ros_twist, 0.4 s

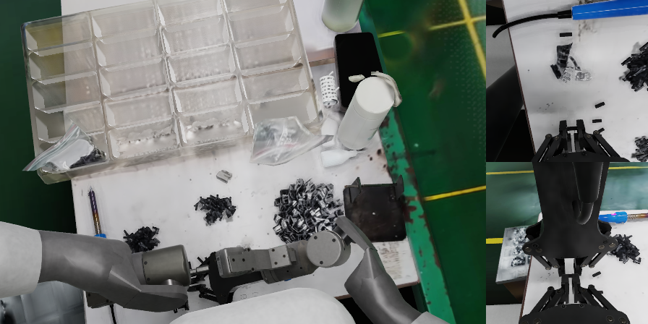R 213 88 38, -1 93 -37, 100 1 0, 5. L 213 108 37, -1 0 -100, 100 1 -1, 13. Camera 105 17 1117, 28 -5 -96, -19 -98 0

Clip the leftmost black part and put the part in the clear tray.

right_twist: {linear: {x: 0.002, y: -0.006, z: 0.001}, angular: {x: 0.00, y: 0.00, z: 0.00}}
right_gripper: {position: 0.020}
left_twist: {linear: {x: 0.000, y: 0.003, z: -0.001}, angular: {x: 0.01, y: 0.00, z: 0.00}}
left_gripper: {position: 0.000}
